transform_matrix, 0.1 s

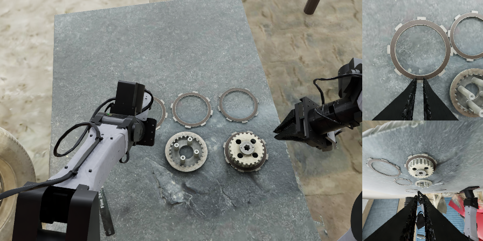R 323 -243 129, 15 61 -78, -97 26 1, 15. L 430 75 39, 39 -14 -91, -31 -95 2, 15. Camera 58 34 808, 44 -8 -89, -17 -98 0
right matrix: -0.207 -0.966 0.154 0.323 -0.749 0.257 0.610 -0.243 -0.629 0.011 -0.777 0.129; gripper: 0.015
left matrix: 0.867 -0.305 0.394 0.430 -0.271 -0.952 -0.142 0.075 0.419 0.016 -0.908 0.039; gripper: 0.015

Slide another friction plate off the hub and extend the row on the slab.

left matrix: 0.870 -0.301 0.389 0.433 -0.273 -0.953 -0.128 0.082 0.410 0.005 -0.912 0.020; gripper: 0.000
